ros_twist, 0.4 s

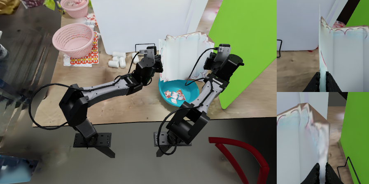R 360 -425 302, 97 -11 -22, -11 -99 2, 8. L 352 -148 299, 86 -48 -15, -39 -83 41, 8. Camera -184 -41 878, 49 0 -87, -1 -100 -1

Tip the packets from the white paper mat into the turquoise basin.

right_twist: {linear: {x: -0.002, y: 0.007, z: 0.001}, angular: {x: 0.01, y: 0.03, z: 0.00}}
right_gripper: {position: 0.000}
left_twist: {linear: {x: 0.001, y: 0.013, z: 0.001}, angular: {x: 0.00, y: 0.04, z: 0.02}}
left_gripper: {position: 0.000}
